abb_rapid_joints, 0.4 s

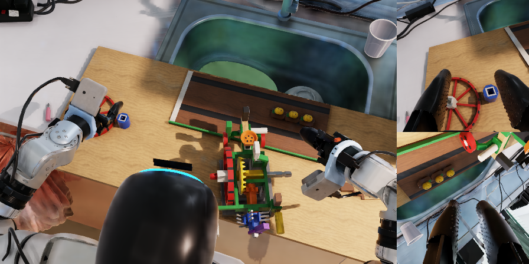R joints -20 -62 -12 0 -51 -64 32, 318 -192 144, 66 49 -57, -6 79 61, 21. L joints -13 69 2 -27 -67 48 14, 346 212 123, 88 -15 -44, -27 -94 -21, 50. Camera -90 -50 860, 47 8 -88, 16 -99 0
T_ROB_R: MoveAbsJ [-19.6,-61.5,-12.3,-0.1,-50.7,-64.2,32.1], vmax, fine, tool0;
T_ROB_R: g_MoveTo 20.6;
T_ROB_L: MoveAbsJ [-12.7,69.3,2.3,-26.9,-67.5,48.3,13.5], vmax, fine, tool0;
T_ROB_L: g_MoveTo 49.8;

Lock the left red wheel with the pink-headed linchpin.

T_ROB_R: MoveAbsJ [-20.3,-62.4,-12.4,0.0,-50.0,-64.5,32.3], vmax, fine, tool0;
T_ROB_R: g_MoveTo 19.9;
T_ROB_L: MoveAbsJ [-32.2,71.0,-1.5,11.4,-82.0,72.7,20.7], vmax, fine, tool0;
